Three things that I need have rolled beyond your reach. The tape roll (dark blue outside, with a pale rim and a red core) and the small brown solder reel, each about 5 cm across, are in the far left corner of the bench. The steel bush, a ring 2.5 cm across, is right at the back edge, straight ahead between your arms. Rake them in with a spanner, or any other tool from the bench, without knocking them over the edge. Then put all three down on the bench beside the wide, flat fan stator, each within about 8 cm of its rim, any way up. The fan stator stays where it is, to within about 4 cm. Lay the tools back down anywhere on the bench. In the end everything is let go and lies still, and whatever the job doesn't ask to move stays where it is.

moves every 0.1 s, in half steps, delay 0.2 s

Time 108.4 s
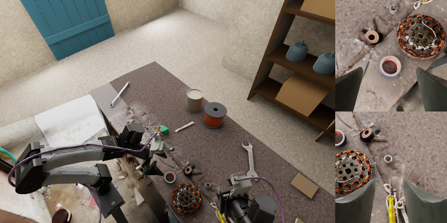C546 R549677321481541589598500520042 L496685351589544486484500401080

done
